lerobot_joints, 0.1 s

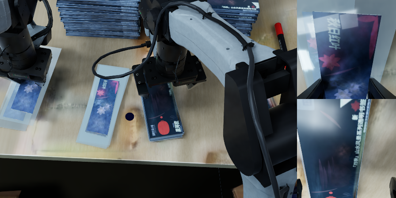R joints 25 122 97 -67 1 9, 363 -69 65, -2 -3 -100, 27 -96 3, 97. L joints -1 114 85 -61 -3 5, 370 236 60, 0 5 -100, -9 -99 -5, 48. Camera -1 -7 714, 46 -3 -89, 3 -100 5
{"right_j1.pos": 24.5, "right_j2.pos": 121.5, "right_j3.pos": 96.8, "right_j4.pos": -67.3, "right_j5.pos": 1.0, "right_j6.pos": 8.8, "right_grip.pos": 99, "left_j1.pos": -0.5, "left_j2.pos": 114.0, "left_j3.pos": 84.6, "left_j4.pos": -60.6, "left_j5.pos": -3.3, "left_j6.pos": 4.8, "left_grip.pos": 48}

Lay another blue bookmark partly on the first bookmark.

{"right_j1.pos": 26.0, "right_j2.pos": 122.1, "right_j3.pos": 97.1, "right_j4.pos": -65.8, "right_j5.pos": 0.4, "right_j6.pos": 11.9, "right_grip.pos": 100, "left_j1.pos": 0.4, "left_j2.pos": 115.7, "left_j3.pos": 82.3, "left_j4.pos": -57.2, "left_j5.pos": -3.4, "left_j6.pos": 5.7, "left_grip.pos": 42}
